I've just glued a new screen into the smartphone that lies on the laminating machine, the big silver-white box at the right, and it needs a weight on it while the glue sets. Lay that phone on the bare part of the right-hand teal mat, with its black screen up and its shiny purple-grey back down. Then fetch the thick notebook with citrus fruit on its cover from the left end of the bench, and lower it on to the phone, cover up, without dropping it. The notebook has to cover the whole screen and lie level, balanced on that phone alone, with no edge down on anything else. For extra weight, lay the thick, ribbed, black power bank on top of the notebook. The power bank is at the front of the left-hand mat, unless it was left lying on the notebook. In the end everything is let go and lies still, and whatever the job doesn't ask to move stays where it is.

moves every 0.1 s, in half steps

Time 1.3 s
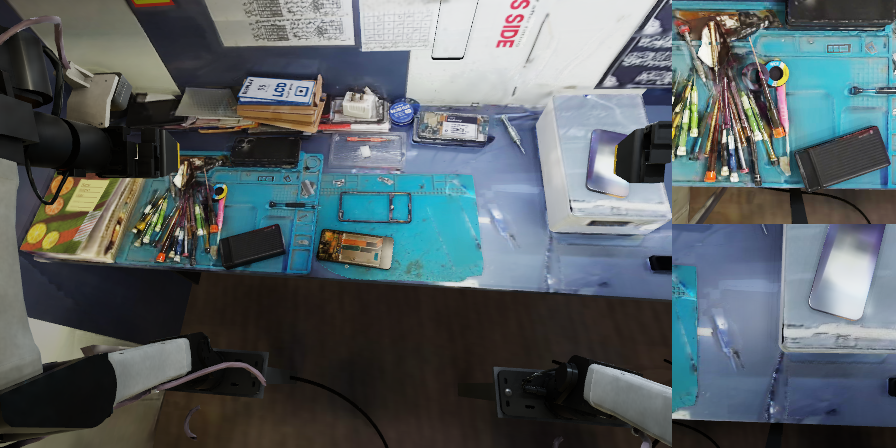C566 R593612318501590544600502494094 L415614330503588547600501492094

R519522530492508501500 L464518524500496504489
R540544558484516502500 L426536546501494508489
R557560582478522502500 L400552565499492510482
R566554590480526502500 L394556566499494512487
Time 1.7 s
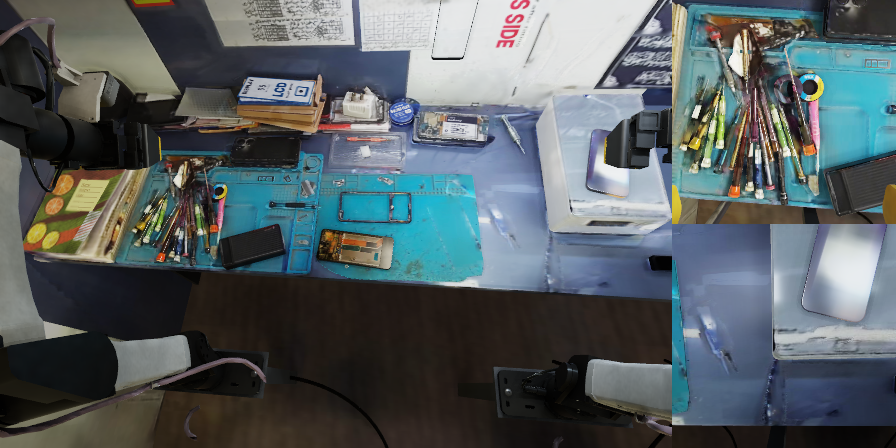C566 R597623326500595531599504487094 L403621338497588547600504498075

R568542589484528500500 L396554565499496512482
R570538589486528498500 L396550563501498514487
R570542587484528498500 L394552564499498514482
R569546585482530498500 L394550564499496514488
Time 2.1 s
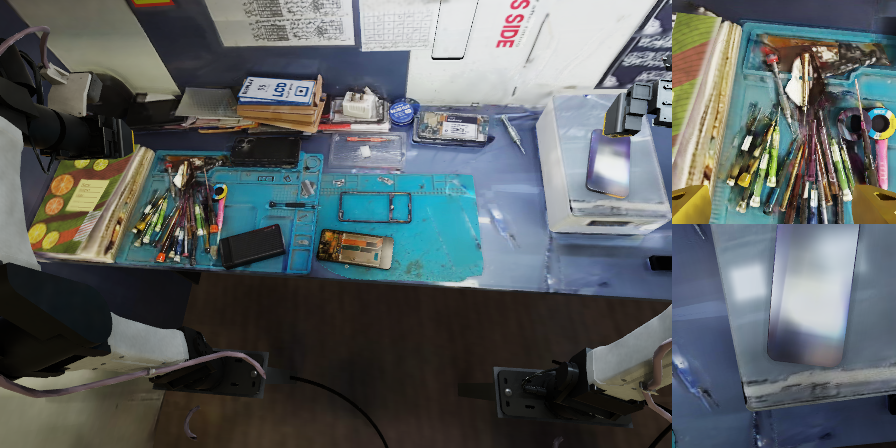C566 R606631339502598520597503476094 L388629348491588547600509503054

R550526557490522497500 L392548566502494516482
R529506529499514494500 L389536570504494518487
R515482508505508493500 L385524573506494519482
R511474505507504493500 L381522575508494519488
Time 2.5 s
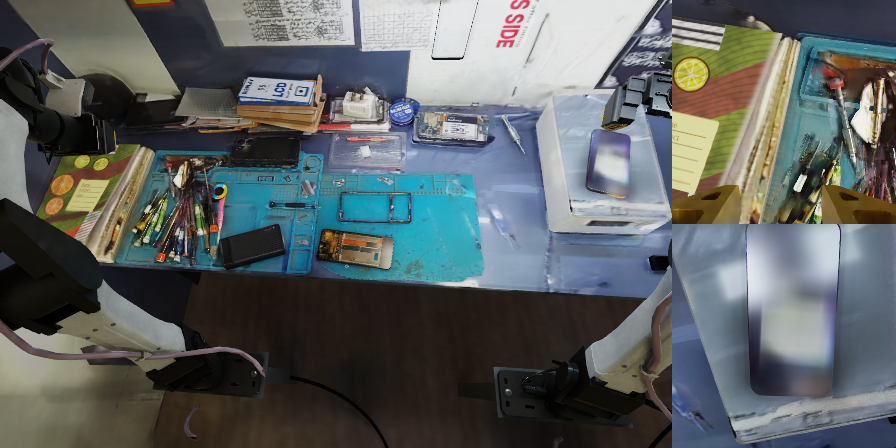C566 R611638346503599512595501468094 L371642358484589543599514507030

R511476505508504495500 L381524575508492519482
R509478505506502495500 L381526573506492519487
R506482503506502497500 L379526575506492519482
R506490501 L377526575508492519488
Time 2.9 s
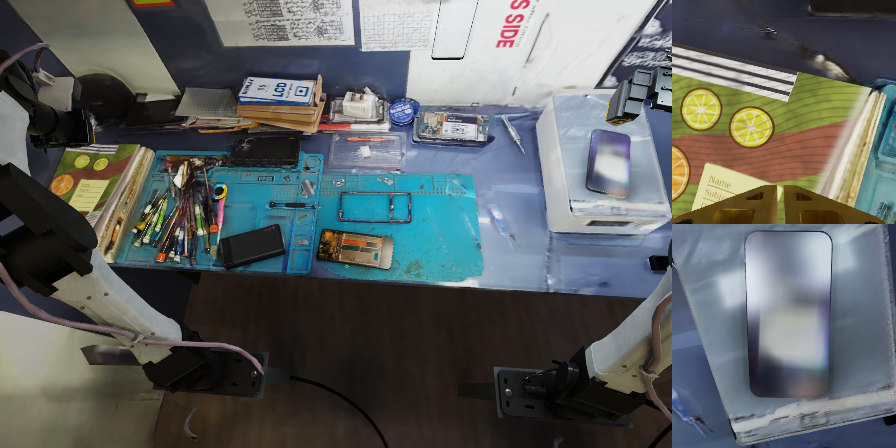C566 R612635347504599515595501467094 L354651370477587543597520512001

R504496500 L413508552508494515500
R502496500 L450490525505498512500
L475470515507500509500
L483464514509502509500
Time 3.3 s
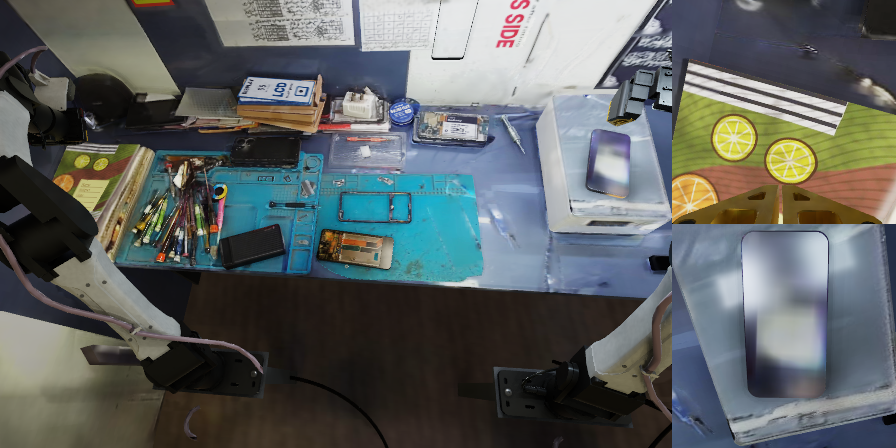C566 R612635346505599515594501467094 L344655375472586542596524515000

L485472512507502507500
L487474509507502505500
L487476509507500505500
L490488505
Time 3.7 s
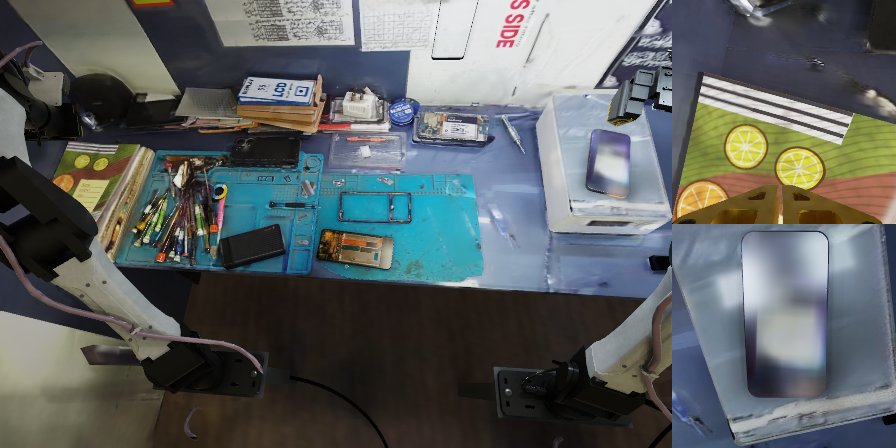C566 R612635346505599515594501467094 L343652376470585544596526514000

L494496501
L496498502
hold
hold
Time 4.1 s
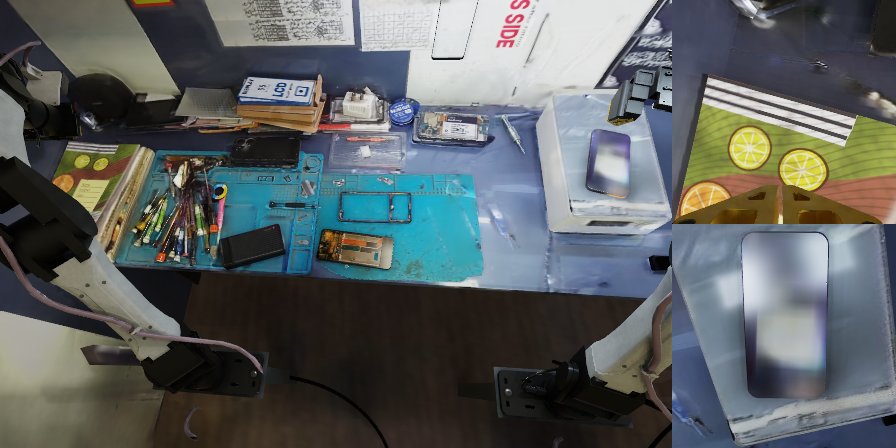C566 R612635346505599515594501467094 L343652376470584545595526515000

hold
hold
hold
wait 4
R503526510494500503500 L494522521
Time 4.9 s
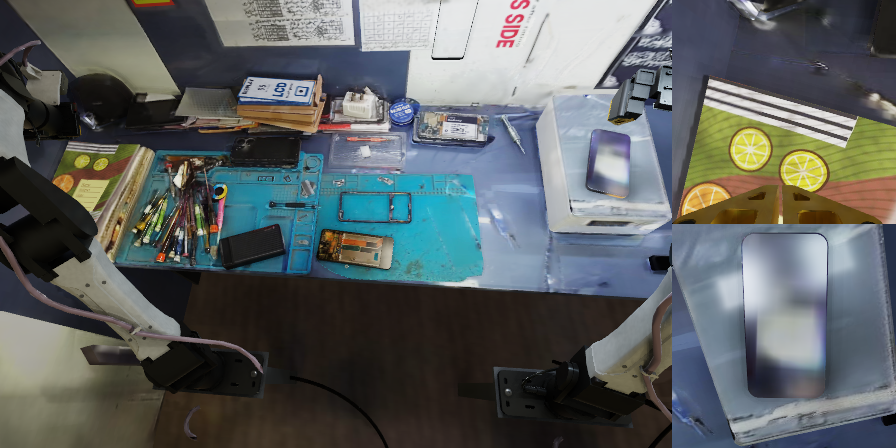C566 R612635346505599516594501467094 L343652377470584545595526515000

R506552519486500503500 L486542542502502500500
R509574527481502506500 L485558552
R509598531475502509500 L490568555500504498500
R507610527471502509500 L490560559
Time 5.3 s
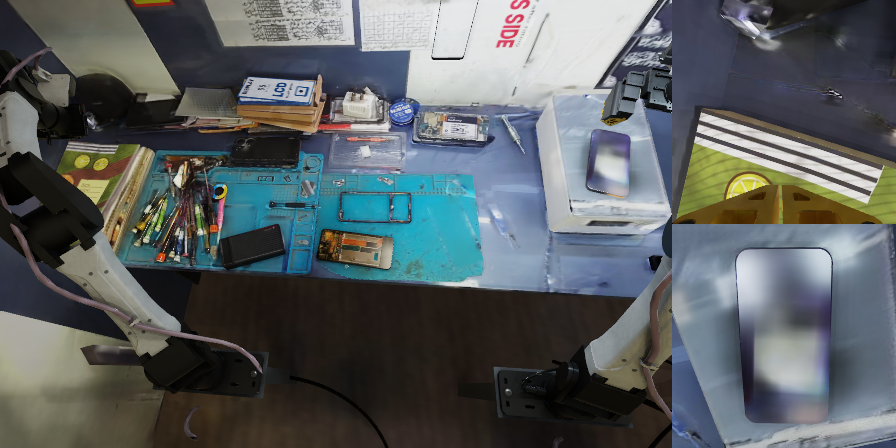C566 R614642351503599510594501466094 L337661385469583546595527515000

R507602523473502509500 L490552559
R504598522477500509500 L496554559502504500500
R504600520479500506500 L502562558
R501586514481500506500 L511554545
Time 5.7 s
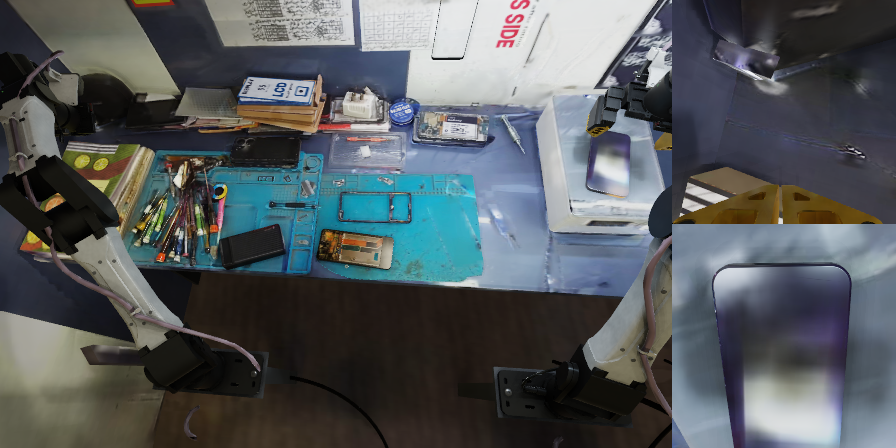C566 R615655354499600501594501465094 L333670394468582548595528515000

R501580510486500503500 L517558530
R498574504490500503500 L518552522
R495574494488500503500 L518546520
R492560485486500503500 L519542512496502496500
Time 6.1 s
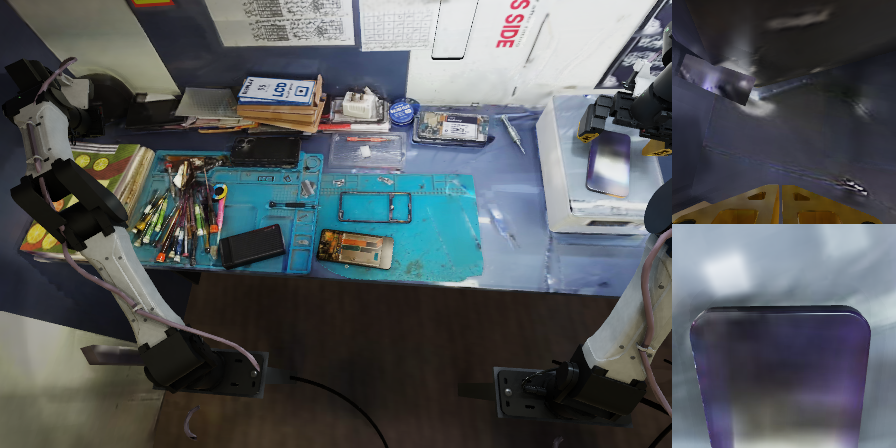C566 R616663356499600500594501465094 L333676397469581549595528514000

R493542487488500503500 L523546508493502495500
R493530489490498503500 L521544508493502495500
R495526488490498503500 L521536508496502496500
R493526489490498503500 L521528510
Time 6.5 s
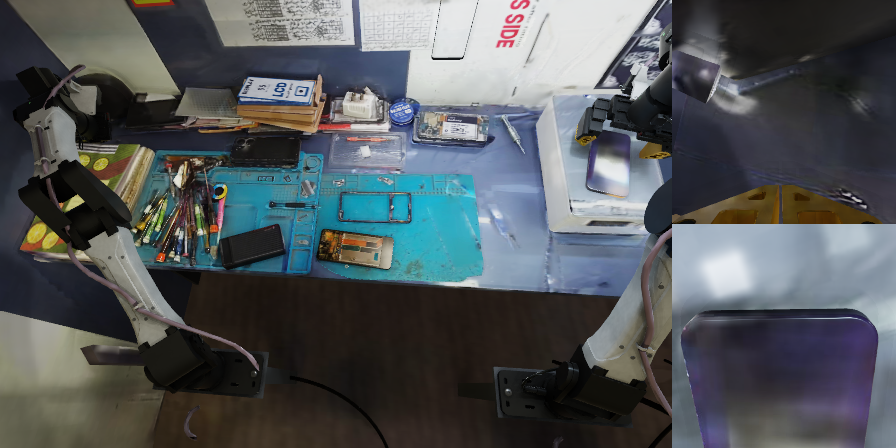C566 R616664356499600500594501465094 L333682398469582548595528514000

R493526491490500503500 L521526508
R495524490490500503500 L525534505495502494500
R495522492492500501500 L524544501493502495500
R497522494494500501500 L526550501491502493500
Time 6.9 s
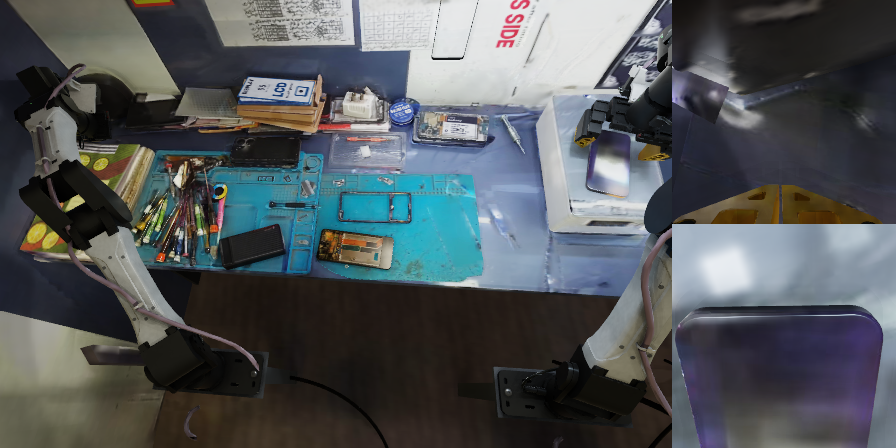C566 R615665355498600498594501465094 L332682399468581549595528514000

R497518494494500501500 L526546499491502493500
R500510498 L526540499491502493500
R502504500 L524524499493502495500
L524522499493502495500
L524522499493502495500
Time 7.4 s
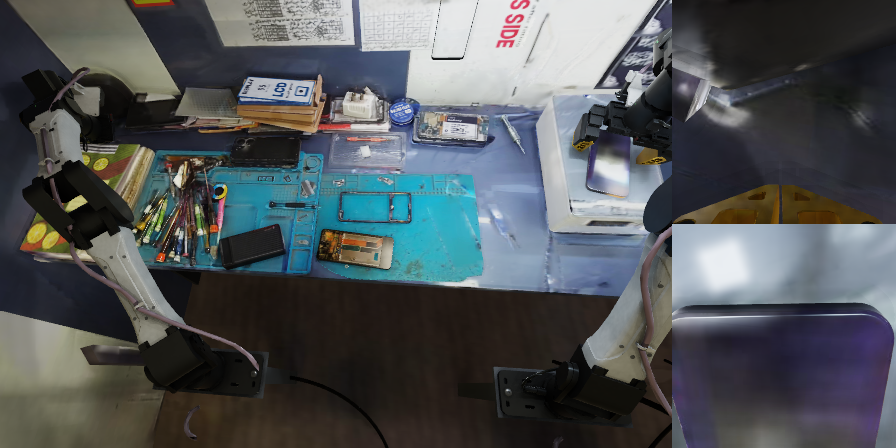C566 R615667354498600496594500465094 L333684399469582548595528513000

L524522499493502495500
L520522500495502494500
L514518499
L508516495
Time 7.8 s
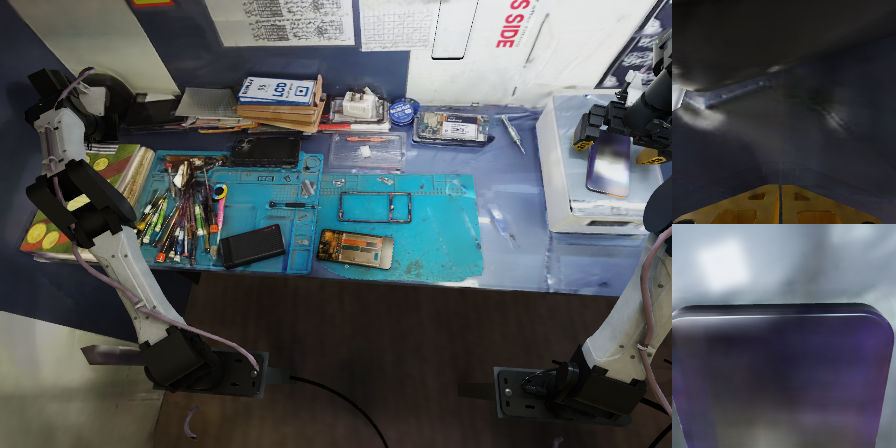C566 R615667354498600496594500465094 L335685400471583548596527512000

L503514494
L501514494
R500500500500500500465 L497518468492496497500
R500496500500500500465 L490520445487494493500
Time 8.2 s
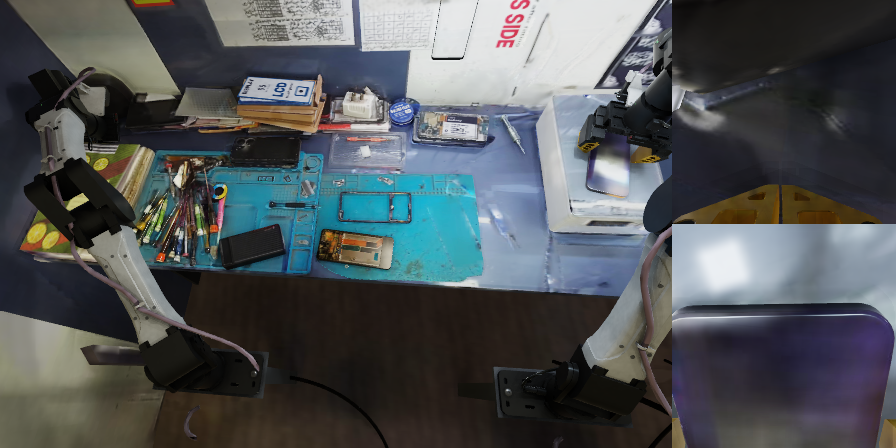C566 R615667354498600496594500465075 L335685400470582548595527513000

R500496500500500500484 L488524423481492490500
R500496500500500500491 L484526411479492488500
R500496502500500500491 L477526416481492490500
R500496502500500500491 L471528421483490492500
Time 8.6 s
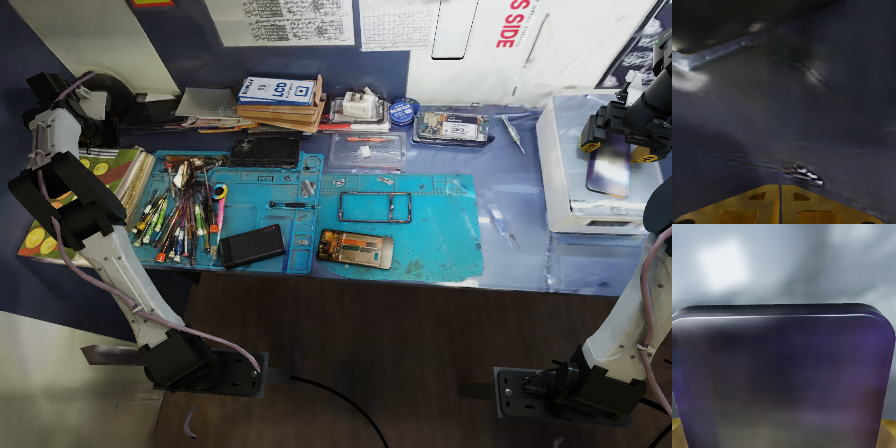C566 R615667354498600496594500465069 L338685395473585546596525510000

R496458500 L466528425483490494500
R488422497 L466528425483488494500
R478402500510496501490 L464530425483488494500
R471394511524490501490 L462530426481486496500
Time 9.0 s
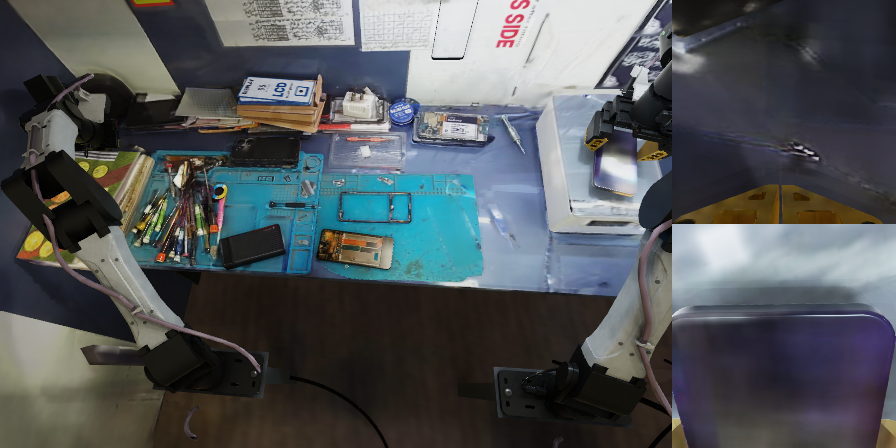C566 R614661352497600491594500465069 L338685393475585546597524509000

R444412502533480511490 L460530424481486496500
R423412492544470519490 L459530422481486496500
R402408484551460527490 L459530420481486496500
R391412479554454530490 L457530420481486496500
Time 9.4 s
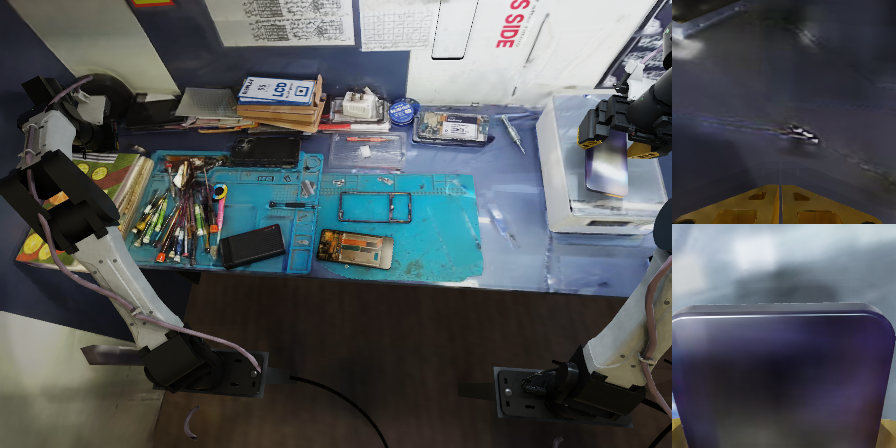C566 R606656350490599505596511476069 L338685391476586545597523508000

R385426478554452532490 L457532420481484496500
R383434476552450535490 L455532418481484496500
R381432477552448535490 L455532416481484496500
R381428479554448536490 L455532416479484496500
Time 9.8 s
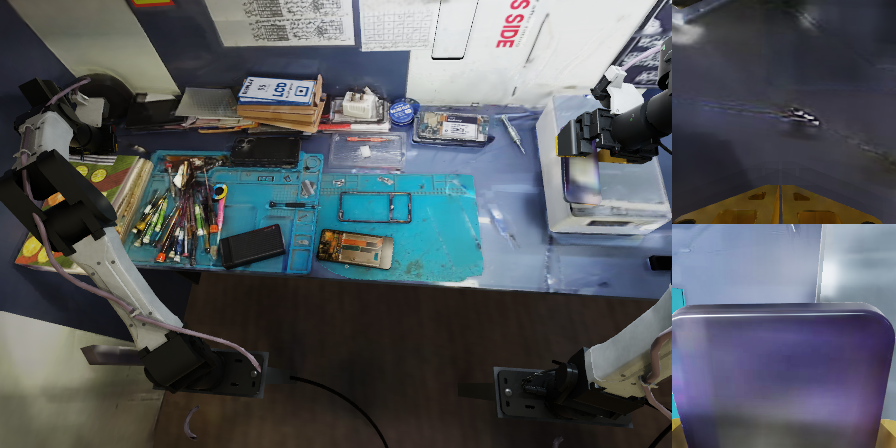C566 R591653347473594521596528499069 L338684389477587544597523507000

R381426479556448536490 L455534416480484498500
R381426477556448538490 L455534414480484498500
R379428475556448538490 L452534411480484498500
R378426471556448538490 L452534413480484498500
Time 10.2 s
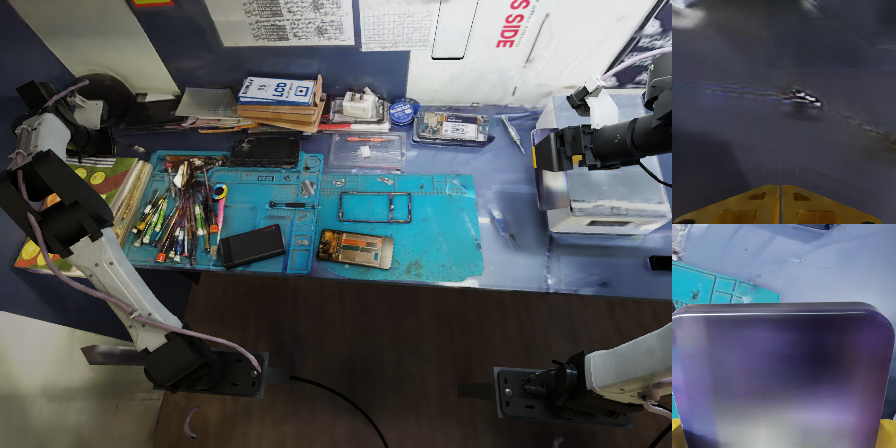C566 R576650344454582533588539526069 L338684387477587544597522507000

R378426469556448538490 L452536413478484498500
R380424467559448540490 L452536413478484498500
R382422464557448540490 L452536411478484498500
R381422460555446540490 L452536407477482496500
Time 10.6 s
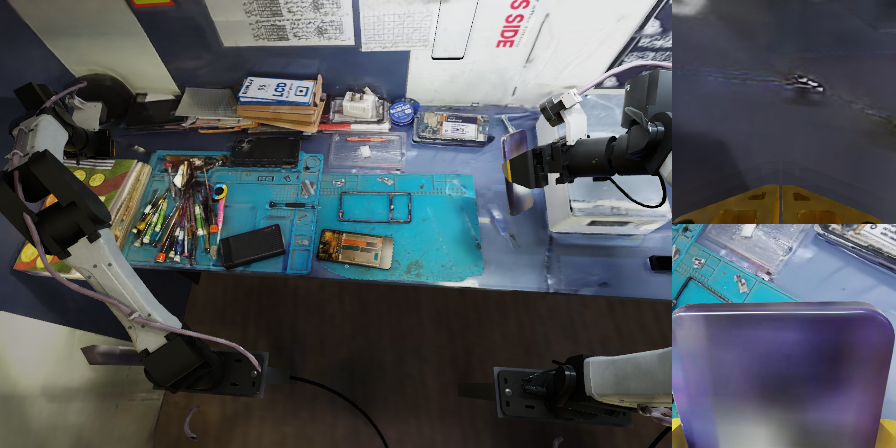C566 R563647342437568538576542550069 L338684386477587543597522506000

R383422458557446540490 L452536407478482498500
R384422454555446540490 L452538407476484499500
R388422448553448543490 L452538407476484499500
R390422445551448543490 L454538406476484499500
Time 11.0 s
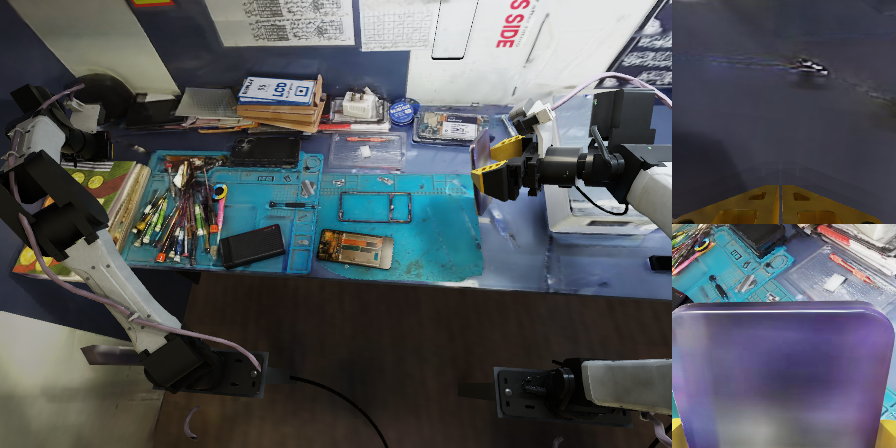C566 R544642339418545536553534578069 L338684384478588542597522506000

R393424439547446541490 L451538403476482499500
R396428435543446542490 L451540401476482499500
R398430434540446540490 L453540402474484499500
R402438430534446539490 L453540402474484499500
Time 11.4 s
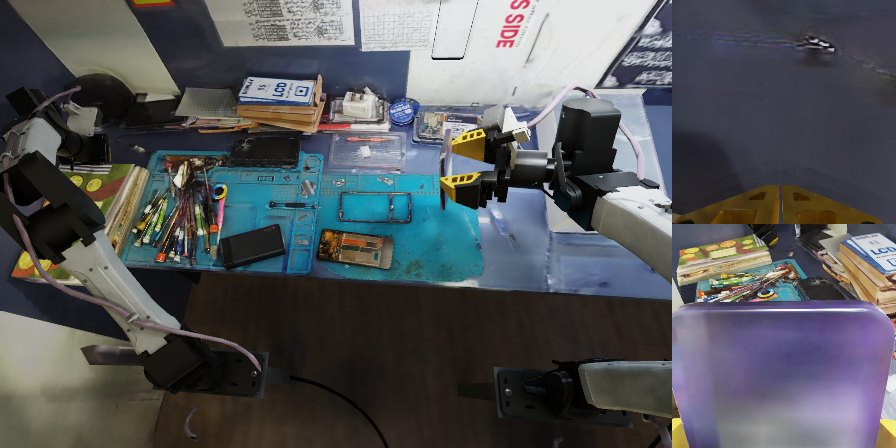C566 R528635336405521525528512595069 L337683381478588542598521506000

R406450430526446535490 L454542408476484499500
R412466431517446530490 L454542410476484499500
R444482444500460518490 L454542412476484499500
R473490457489474507490 L457542414476484499500
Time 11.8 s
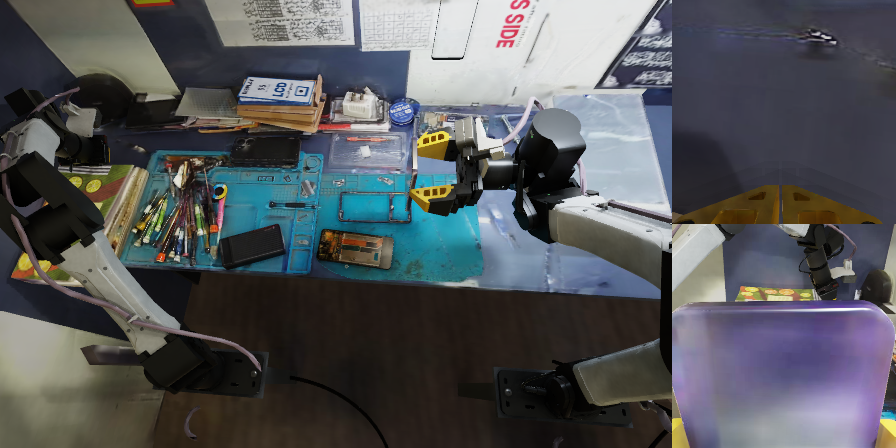C566 R515631330400504506506501600069 L337683381479589541598521506000

R495488470490486503490 L457542414476484499500
R497480476500490504490 L457542414476484501500
R498482478504490504490 L457542414476484499500
R498484478504490502490 L457542414476484499500
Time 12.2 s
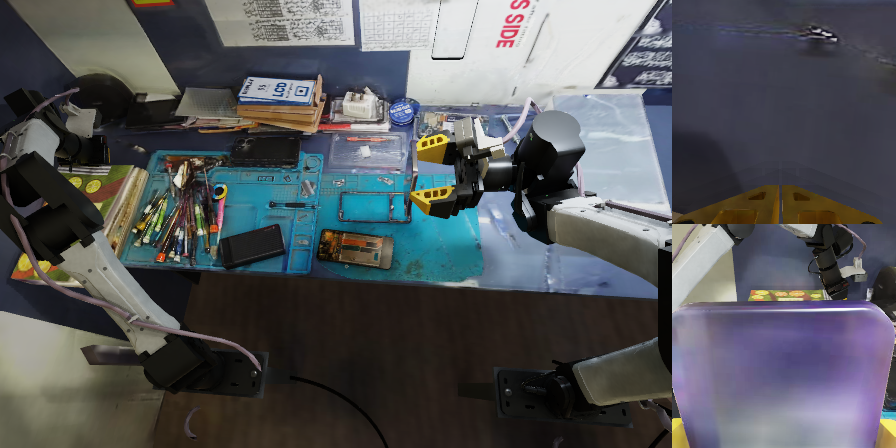C566 R515630328400503504504504600069 L337683380479589541598521506000

R498486482504492502490 L457542416476484501500
R499486486504496502490 L457542418476484501500
R499486490506498501490 L457542416476484499500
R499486494 L457542416476484499500
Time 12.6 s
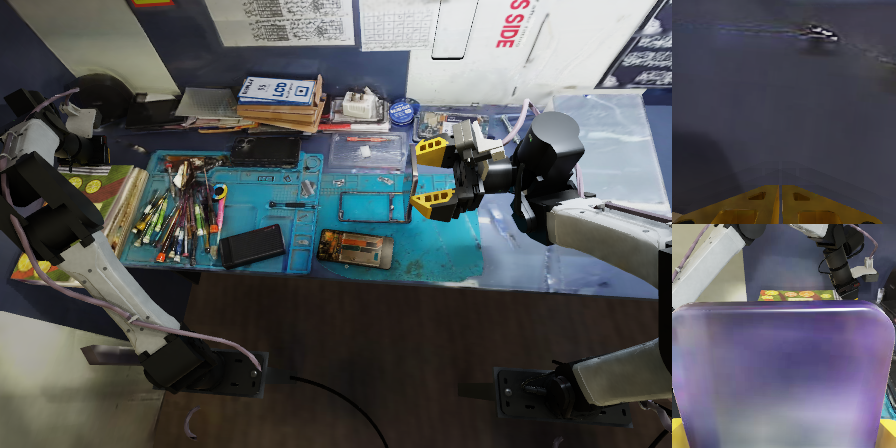C566 R515630327400503501501505600069 L337683380479589541598521506000

R500486496 L457542418476484501500
R500492500 L457542418476484501500
L457542418476484501500
L457542418476484501500
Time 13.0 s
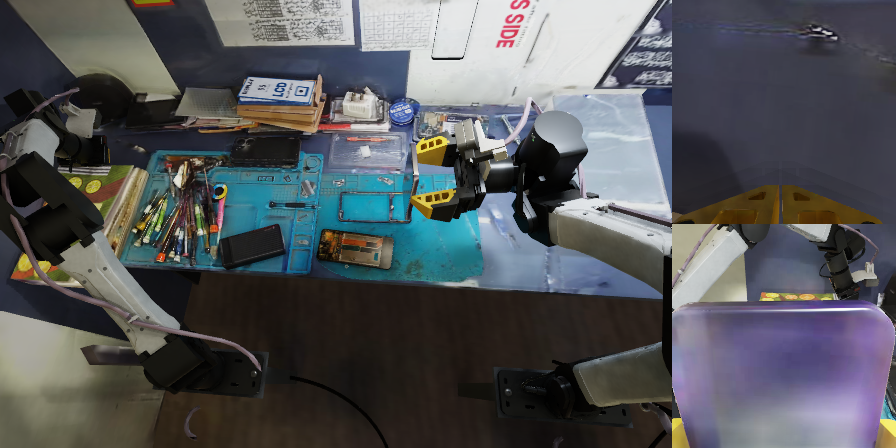C566 R515629326400503501501503600069 L337683380479589541598521506000

L457542418476484501500
L462542426478482498500
L467542433480480498500
L469542437482480500500
L469542437482480500500
L468542431480480498500
L468542425478480498500
L467542419478480498500
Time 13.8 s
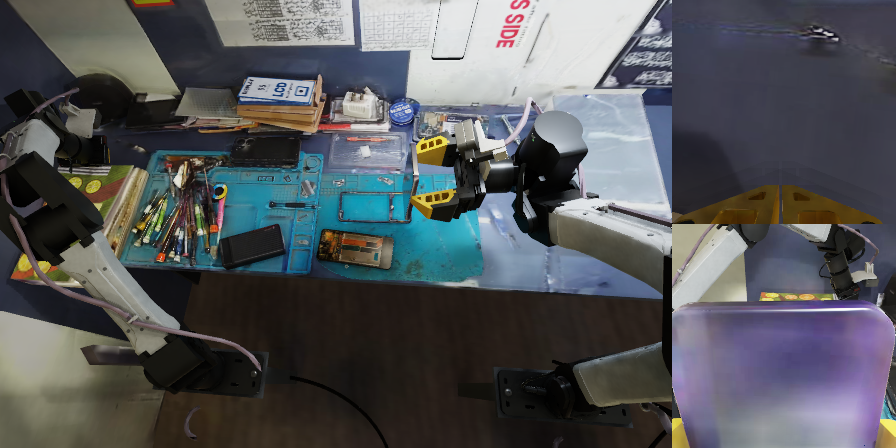C566 R515629326400503501501503600069 L337683380478588541598521507000

L467542413475482497500
L467542415475482497500
L467542417475482497500
L467542419475482497500
L467542419475482497500
L467542419475482497500
L467542419475482497500
L467542419477482496500
L467542419477482496500
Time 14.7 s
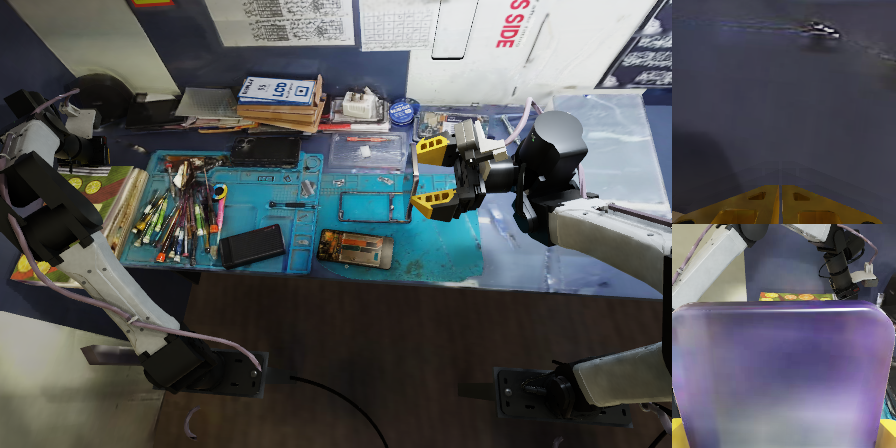C566 R515629326400503501501503600069 L337683380478588541598521507000

L475520450480484498500
L480498482484488502500
L483474514490492505500
L487452544499496508500
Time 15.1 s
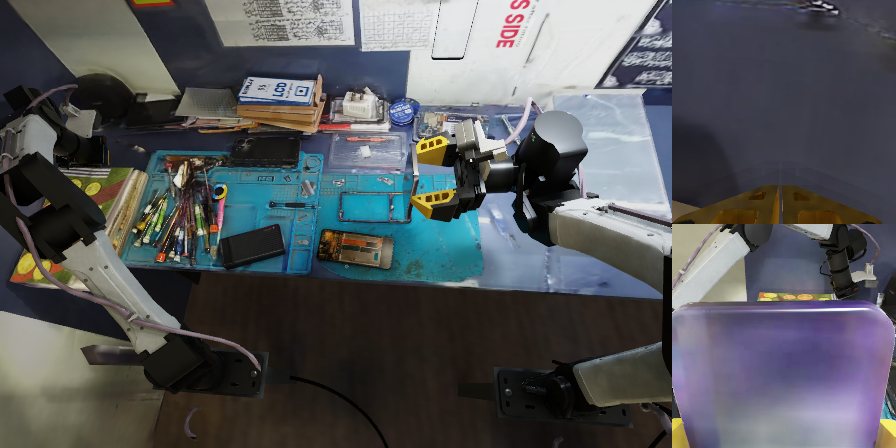C566 R515629326400503501501503600069 L337683378480592533598519507000

L485408530507496511500
L481364514516496516500
L488334497522498516500
L491306489528500517500
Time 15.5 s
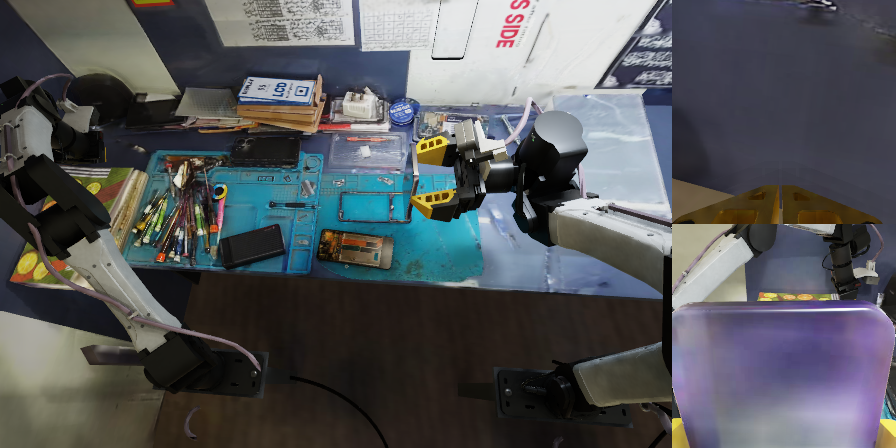C566 R515629326400503501501503600069 L338680377480594529598518508000

L516304484534508513514
L550330475533516505507
L593382468535528490508
L625418467536540482500
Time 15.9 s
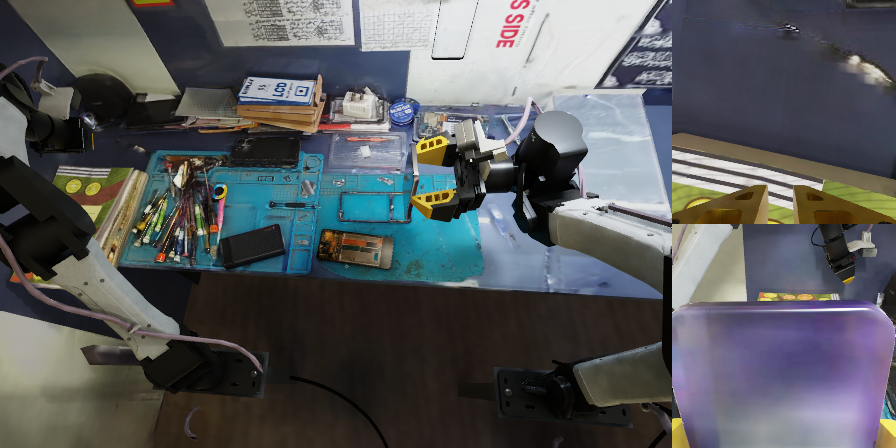C566 R515629326400503501501503600069 L345660373480589541598519506008

L651434464536548476512
L659428467539552474509
L668422474543556473512
L670420476547556473508
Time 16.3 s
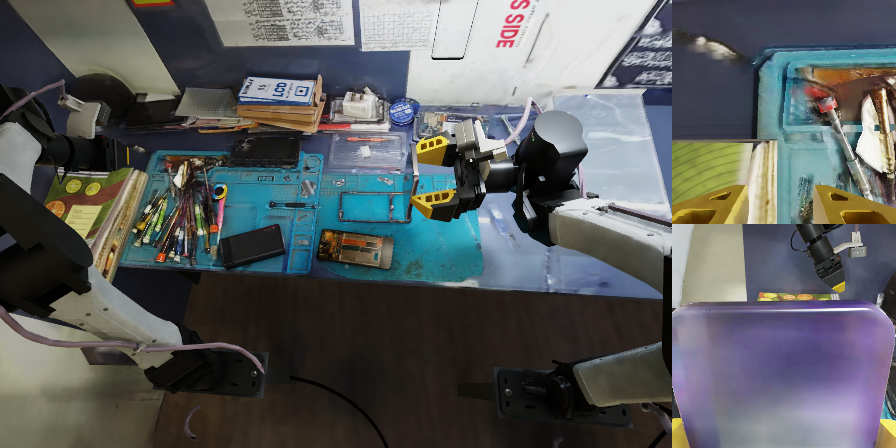C566 R515629326400503501501503600069 L372659363508585553599500485025

L670424474547556473511
L672426470547556471508
L672428468547556471512
L671430466547556469508
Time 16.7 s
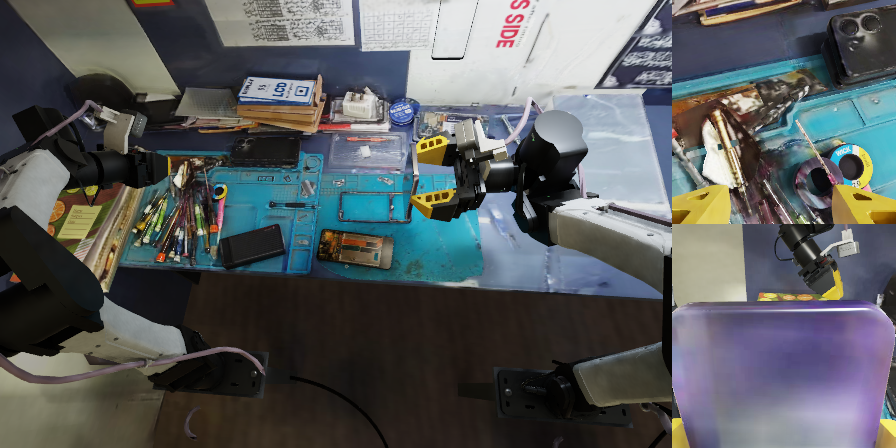C566 R515629326400503501501502600069 L398656357536572559591487461040

L671430462547556469511
L671432460547554467508
L670432456545554467512
L668434452542552463509
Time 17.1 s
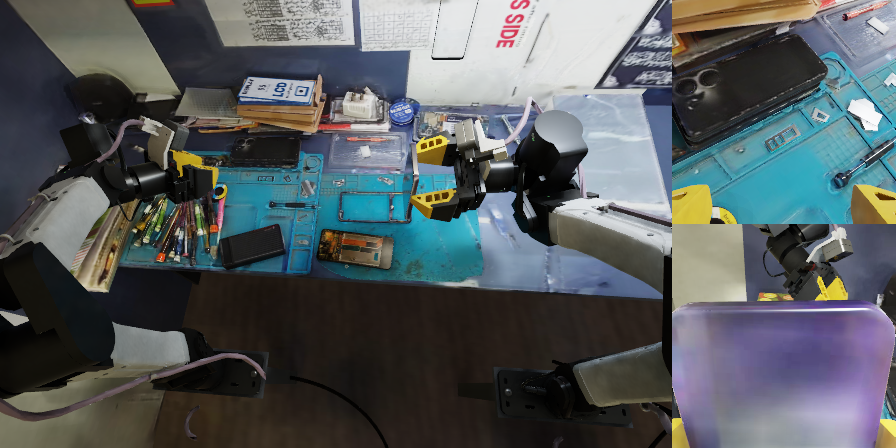C566 R515629326400503501501502600069 L422653352559556558577483439053

L665436448538550462512
L665440442532550460508
L664444436528550459511
L660448433524550459508
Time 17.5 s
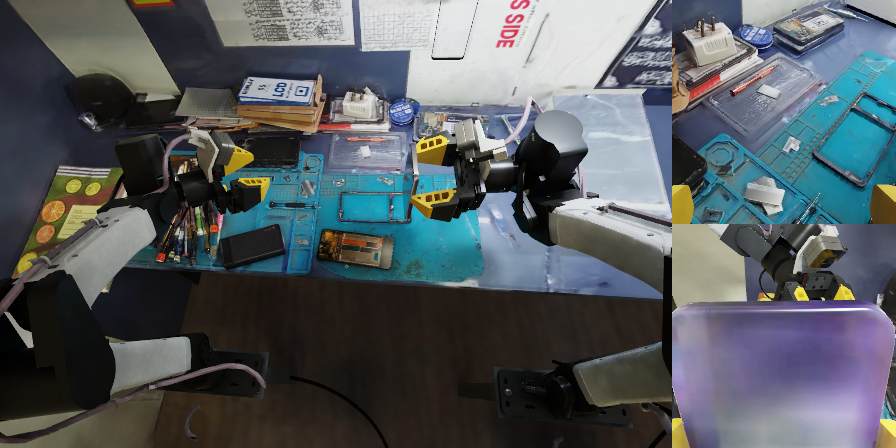C566 R515629326400503501501502600069 L450649346581533549555490417068

L655456429516548460512
L653462429510548461508
L650476432502548464511
L644488434495546468508
